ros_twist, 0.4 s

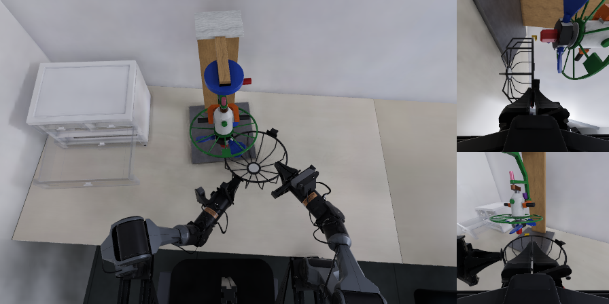R 299 -163 239, 76 61 -20, 61 -79 -11, 0. L 259 -30 158, 83 -52 -21, 25 2 97, 5. Camera -6 -3 1088, 37 0 -93, 6 -100 2

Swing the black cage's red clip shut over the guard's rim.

right_twist: {linear: {x: 0.000, y: 0.000, z: 0.000}, angular: {x: 0.00, y: 0.00, z: 0.00}}
right_gripper: {position: 0.000}
left_twist: {linear: {x: 0.026, y: 0.113, z: 0.012}, angular: {x: 0.00, y: 0.00, z: 0.00}}
left_gripper: {position: 0.000}
